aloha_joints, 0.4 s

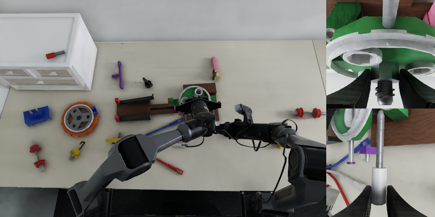R joints -6 98 -30 78 51 -71, 264 -161 82, 23 72 -65, 5 -68 -74, 15. L joints -60 131 -100 52 54 88, 380 -78 101, 70 6 -71, -9 100 -1, 30. Camera -11 4 989, 37 5 -93, 2 -100 -4
[-1.048, 2.288, -1.753, 0.902, 0.948, 1.532, 0.30, -0.113, 1.715, -0.527, 1.366, 0.887, -1.243, 0.16]

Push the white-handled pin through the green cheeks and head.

[-1.048, 2.298, -1.739, 0.914, 0.931, 1.508, 0.00, -0.081, 1.786, -0.533, 1.432, 0.873, -1.304, 0.00]
